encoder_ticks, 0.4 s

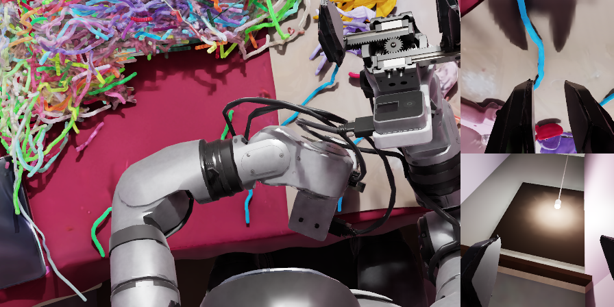R joints -35 -10 3 -5 -11 -41 -11, 293 -91 404, 33 21 92, -2 -97 23, 80. L joints -69 18 -70 -2 42 -34 -81, 201 -59 45, 13 -15 -98, 45 89 -7, 24. Camera 130 -20 940, 11 11 -99, -10 -99 -12
1651,1937,2078,1987,1925,1587,1922,80,1259,2257,1253,2023,2520,1663,1123,24

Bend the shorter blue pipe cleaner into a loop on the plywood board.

1628,1942,2069,2000,1924,1585,1912,80,1210,2248,1186,2046,2521,1679,1166,24
